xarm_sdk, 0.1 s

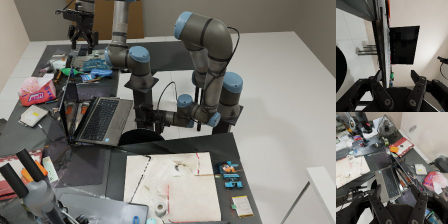R 370 -335 416, 45 0 -89, 2 -100 1, 87. L 304 -135 62, 32 -95 1, -1 1 100, 88. Camera 1110 499 1056, -63 -34 -70, -47 88 0
right.set_servo_cartesian([369.9, -334.8, 416.1, 179.5, -26.8, 1.2])
right.set_gripper_position(848)
left.set_servo_cartesian([303.7, -134.7, 62.3, 89.3, -0.6, 18.6])
left.set_gripper_position(850)

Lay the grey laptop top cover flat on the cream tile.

left.set_servo_cartesian([297.6, -135.8, 54.3, 90.2, 0.3, 19.1])
